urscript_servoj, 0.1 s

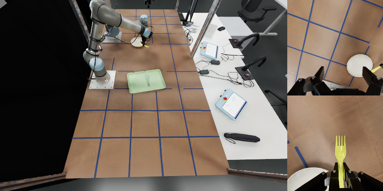R joints 128 -59 92 -125 -91 63, 431 130 68, 0 0 -100, -43 -90 0, 13. L joints -63 -87 -93 -93 90 7, 468 463 342, -4 -1 -100, 34 -94 0, 88. Camera 408 -1135 988, 1 50 -87, 100 -1 1
servoj([2.2320, -1.0291, 1.6127, -2.1766, -1.5917, 1.1073]) # right
rq_move(217) # right
servoj([-1.1061, -1.5224, -1.6198, -1.6150, 1.5778, 0.1157]) # left
rq_move(0) # left

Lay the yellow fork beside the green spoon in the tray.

servoj([2.0154, -1.1230, 1.7553, -2.2261, -1.5890, 1.0881]) # right
rq_move(255) # right
